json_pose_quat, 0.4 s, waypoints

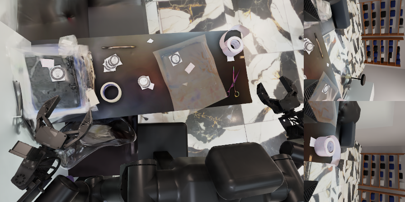R 377 -328 156, 92 28 -27, 29 -96 1, 103. L 266 434 278, 88 -39 -28, -40 -92 3, 103. Camera 216 247 866, 8 -9 -99, 0 -100 9
{"right": {"position": [0.377, -0.328, 0.156], "rotation": [0.088, -0.786, -0.120, -0.599], "gripper": 0.103}, "left": {"position": [0.266, 0.434, 0.278], "rotation": [0.135, 0.784, -0.154, 0.586], "gripper": 0.103}}

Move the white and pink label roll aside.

{"right": {"position": [0.407, -0.316, 0.143], "rotation": [0.116, -0.788, -0.129, -0.591]}}
